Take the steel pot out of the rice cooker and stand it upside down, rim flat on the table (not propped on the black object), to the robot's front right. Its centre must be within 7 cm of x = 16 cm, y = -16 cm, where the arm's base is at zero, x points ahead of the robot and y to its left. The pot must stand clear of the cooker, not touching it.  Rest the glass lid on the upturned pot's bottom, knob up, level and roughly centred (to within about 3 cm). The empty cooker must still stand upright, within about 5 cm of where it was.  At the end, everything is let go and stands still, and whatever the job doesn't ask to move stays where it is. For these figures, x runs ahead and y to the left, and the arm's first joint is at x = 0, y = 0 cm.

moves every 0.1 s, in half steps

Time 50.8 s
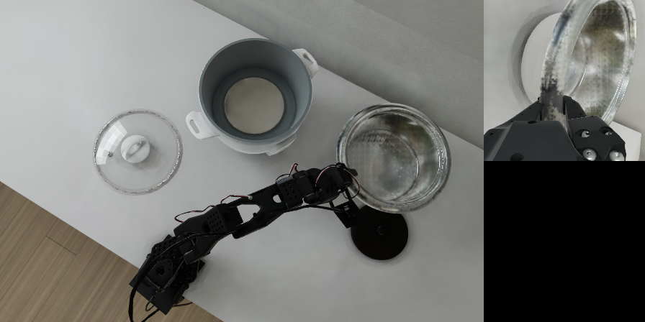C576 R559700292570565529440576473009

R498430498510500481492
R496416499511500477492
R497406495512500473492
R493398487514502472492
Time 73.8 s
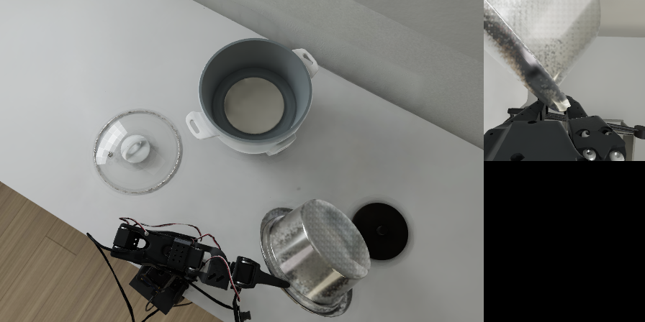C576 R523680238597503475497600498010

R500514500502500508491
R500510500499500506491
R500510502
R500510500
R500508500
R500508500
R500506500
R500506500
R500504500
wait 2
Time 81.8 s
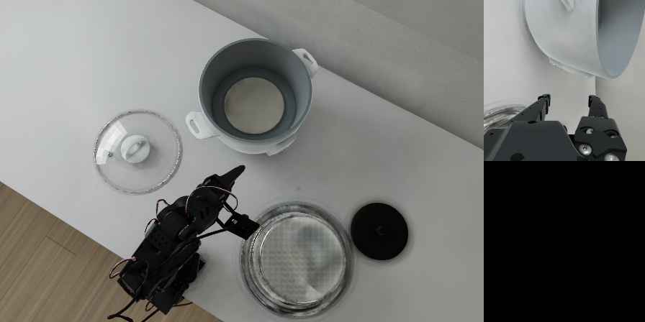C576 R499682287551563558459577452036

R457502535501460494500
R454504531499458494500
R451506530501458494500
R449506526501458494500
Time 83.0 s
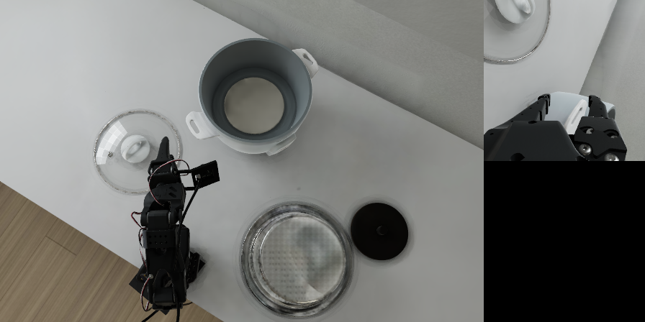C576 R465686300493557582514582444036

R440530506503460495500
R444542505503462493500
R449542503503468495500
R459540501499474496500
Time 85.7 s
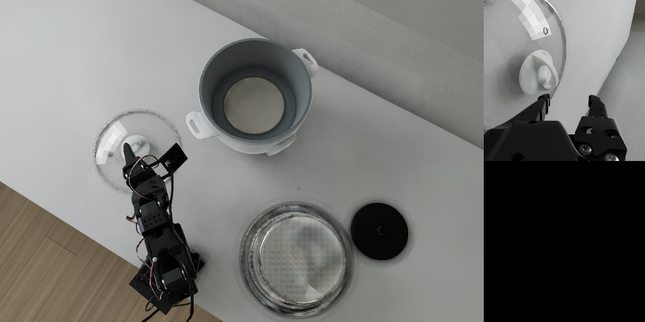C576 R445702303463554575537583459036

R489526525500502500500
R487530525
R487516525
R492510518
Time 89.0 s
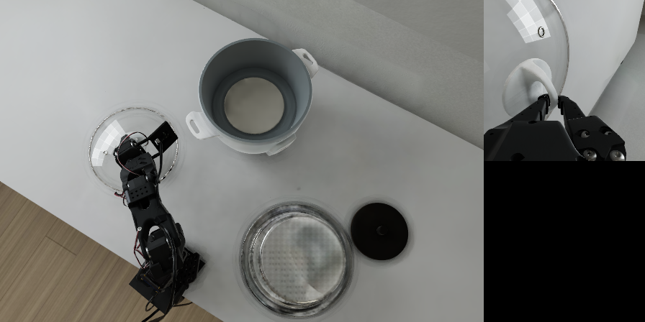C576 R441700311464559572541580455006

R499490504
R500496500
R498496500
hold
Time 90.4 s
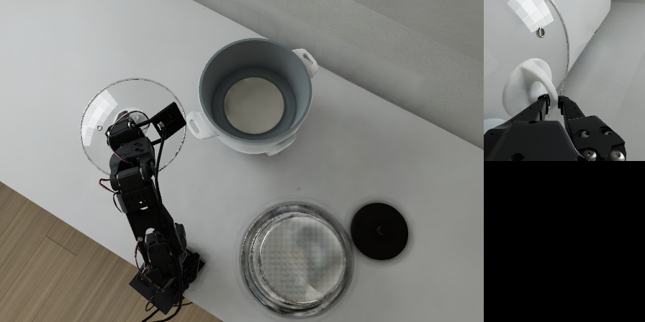C576 R451664311474555579533582454007

R580472508495540497494
R573486506496538499494
R550498505494526499494
R554502502494526499494
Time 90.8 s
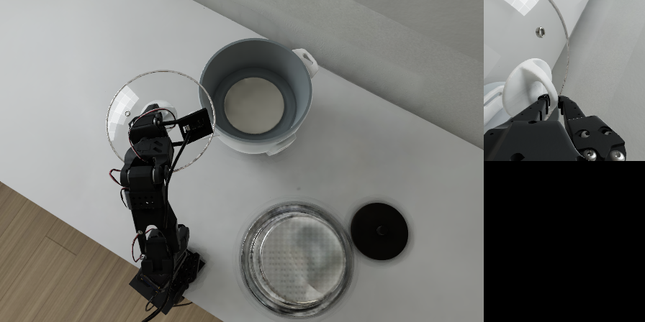C576 R465658312495555584521582447007

R567508499494534499494
R553508500494528499494
R548508495494526501494
R566508491494534501494
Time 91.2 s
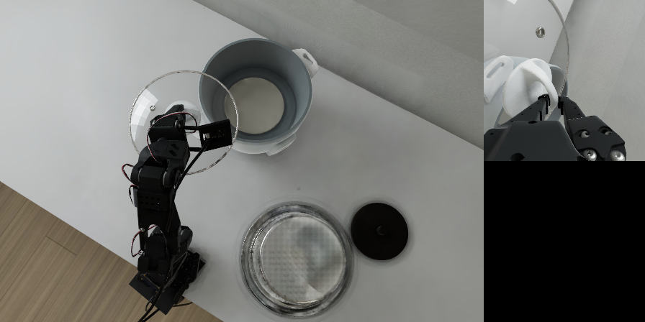C576 R479657311515554583508583444007

R555510491492528500494
R548510487492526502494
R563510481494534501494
R552510484494528501494
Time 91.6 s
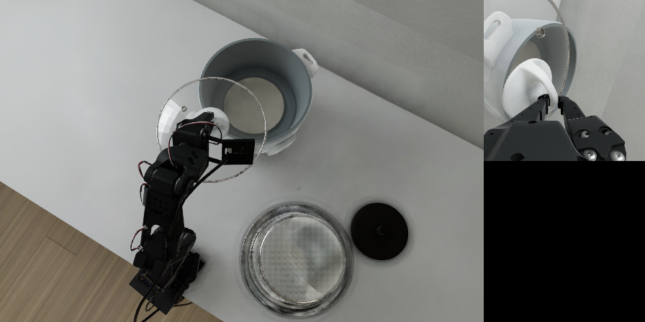C576 R490657308532554577497582443007

R545512483495526503494
R562510474495534503494
R550512478494528501494
R544516478493524504494
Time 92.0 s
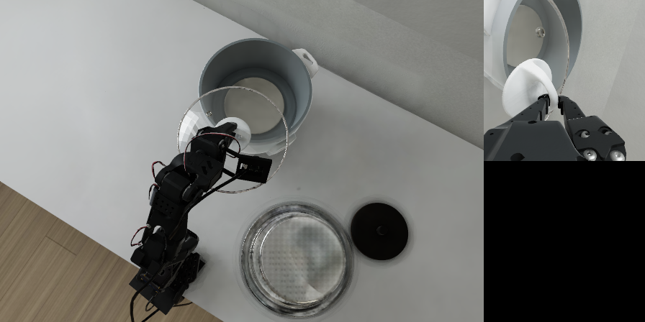C576 R500657303546554570487582445007

R558514466493534504494
R549512472495528503494
R543516474495524503494
R555516461497532503494
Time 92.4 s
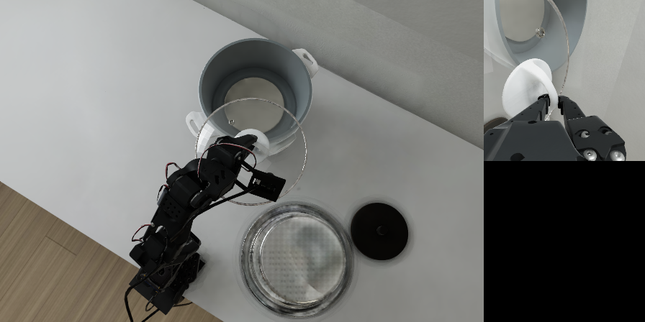C576 R510658297560555559476582448007

R545516465497528505494
R537514465497526505494
R547514452497532505494
R540514458497528505494
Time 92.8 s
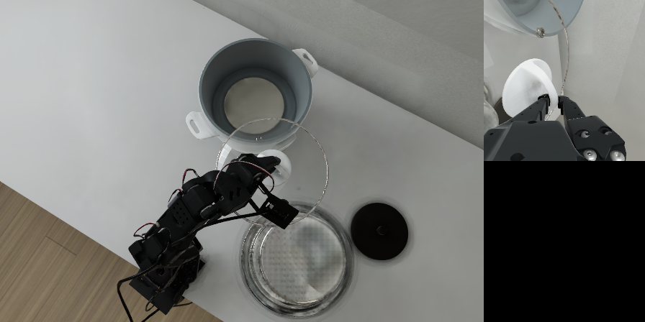C576 R518658288570555546466582454007

R536518461497526505494
R543520447497532505494
R536518453497528507494
R529522456497524507494
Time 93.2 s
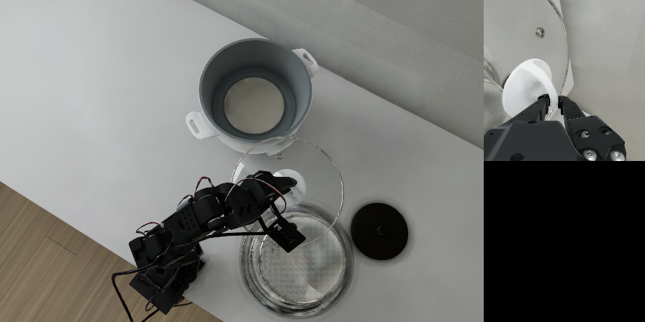C576 R525660279577555532458582461007

R535528445497530507494
R529526446499528506494
R524528451499524504494
R524534441501528504494
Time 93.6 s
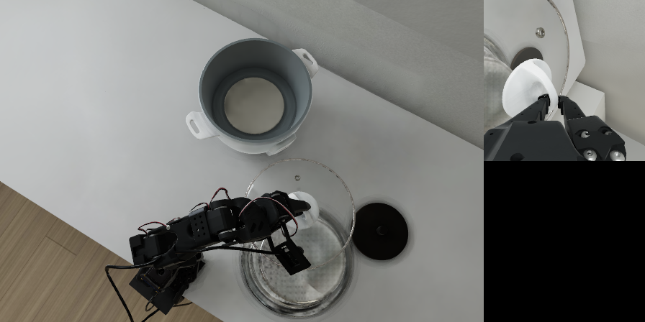C576 R531665268581556517450581469007

R520530444501526504494
R515532449499522504494
R515536441500526502494
R512538446501524504494
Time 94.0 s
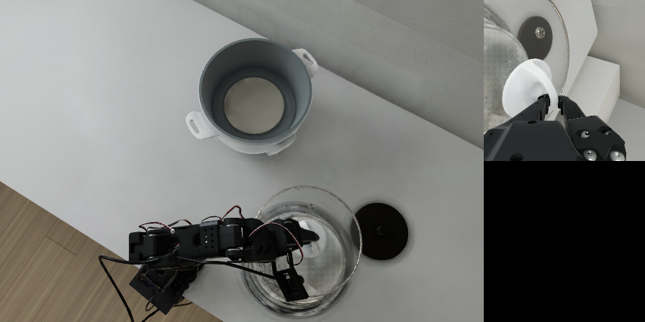C576 R535670258583556504446581478007

R506540462501516504494
R502542471500512502494
R500538473500510502494
R498534484498506502494
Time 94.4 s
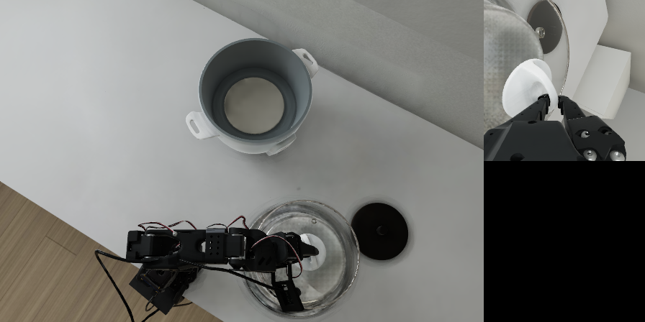C576 R536678252582557497444581484007

R497528488
R496528491
R496518493
R498512492
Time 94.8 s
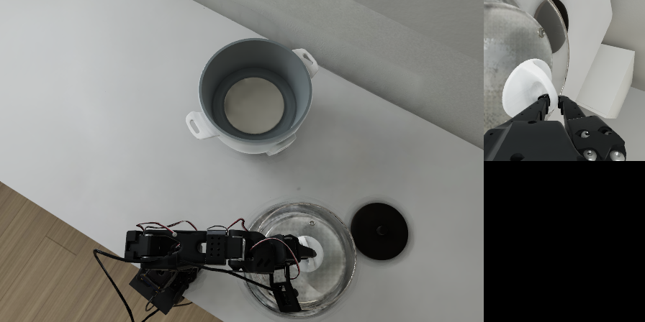C576 R535682252582557497443581484007

R498516492
R498520492
R496520493
R497518495
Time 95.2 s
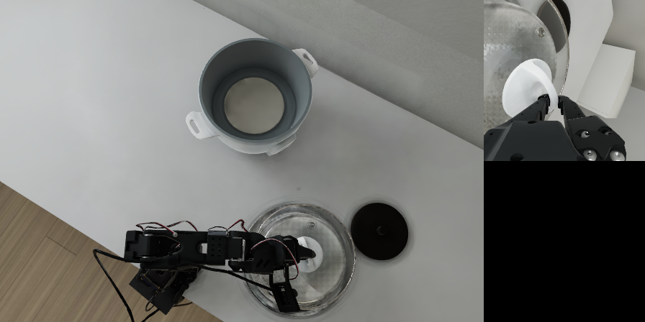C576 R535685252583556497444581485007

R497514495
R497510495
R499510494
R497510495
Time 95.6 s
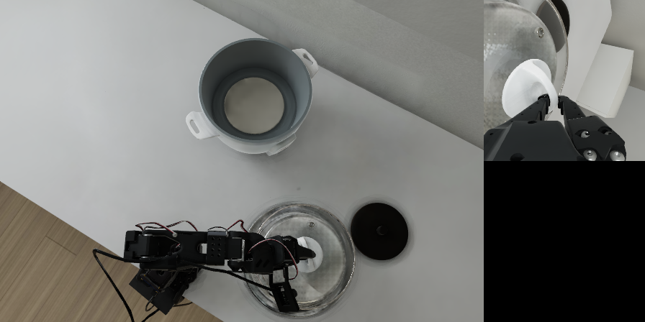C576 R535685252583555497445582485007

R497510495
R499510494
R499508496
R497506497
R499506496
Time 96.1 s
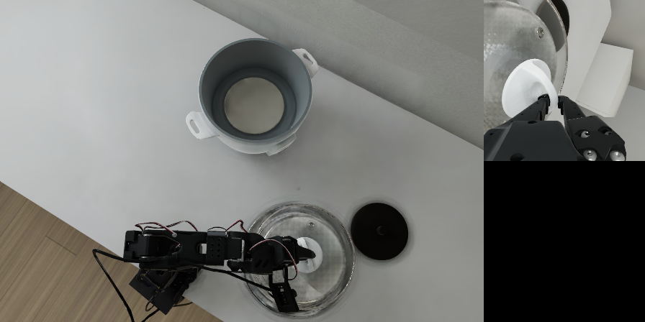C576 R535685251583555496445582485007

R500506498
R498506498
R500504498
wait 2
R498504500
hold
R498506498500502502514
R498508498500502502509
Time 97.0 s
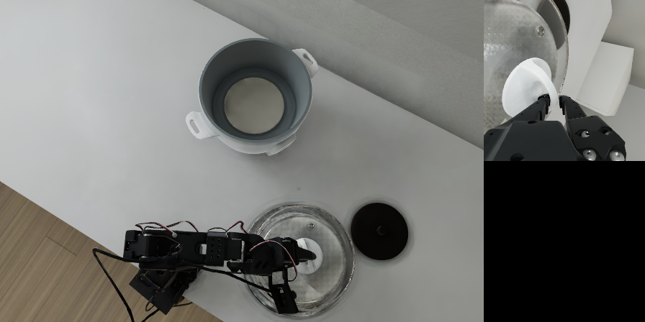C576 R535685250583555495445582485012

R496508501502500502521
R497506503502500500515
R470490505502500500516
R444474507500500502509
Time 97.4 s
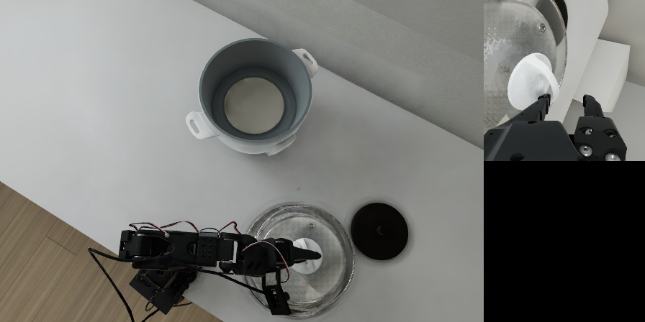C576 R531682250585553495447584485033

R443468521500492502511
R448474534501484504508
R461478536502482502505
R469482542500478502506
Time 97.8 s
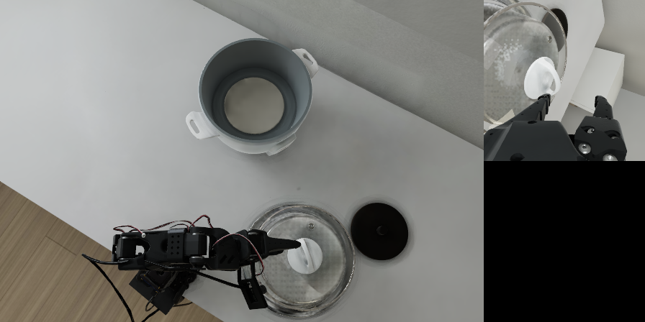C576 R521677255584554501447583480043

R469486546501474504505
R474486541502476502500
R484494528502484502500
R485496526502486502500
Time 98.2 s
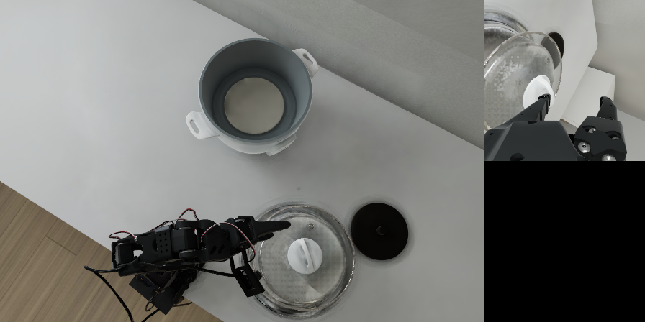C576 R517674261584554511450583474047

R483498526503484503500
R485496524502486502500
R488498519502488502500
R490500519501488504500
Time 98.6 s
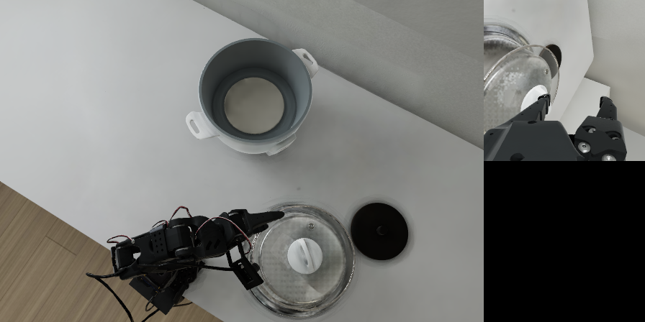C576 R515673265582553519453583469047

R490498519501490504500
R490498519503490503500
R489500517503490503500
R492504512501492504500
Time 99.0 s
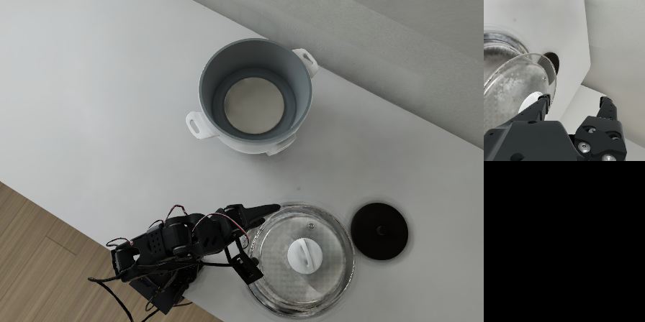C576 R514672267581553523455583467047

R495502507
R495504507
R495504507
R495504507
R495504507
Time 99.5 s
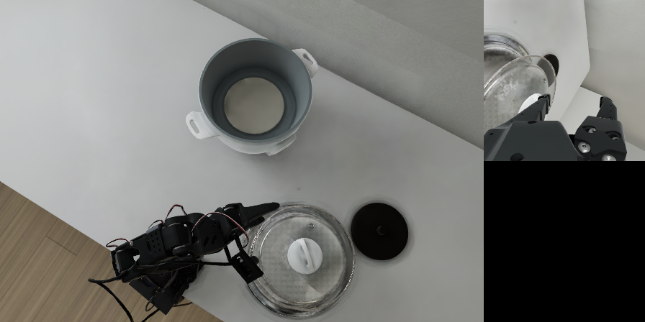C576 R513672268581554524455583466047

R497502503
hold
hold
hold
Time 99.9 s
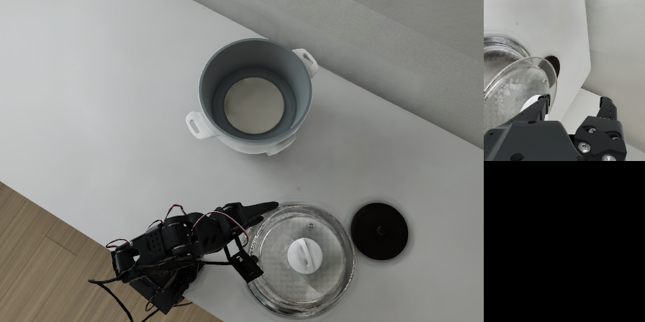C576 R513672268580554525455582465047

hold
hold
hold
hold
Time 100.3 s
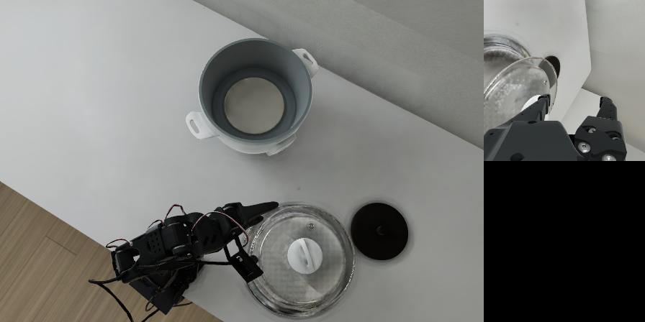C576 R513673268580554525455582466047

hold
hold
hold
hold
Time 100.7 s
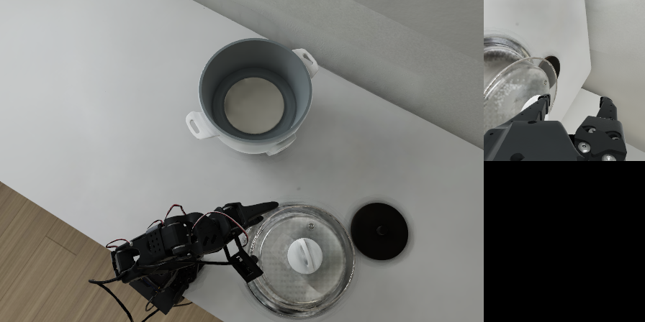C576 R513672268580554525455582466047

hold
hold
hold
hold
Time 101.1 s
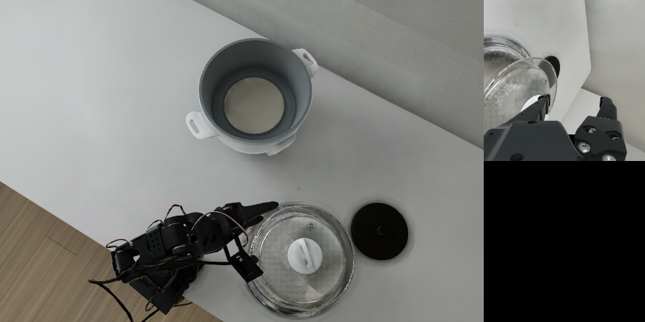C576 R513672268580554525455582466047

done
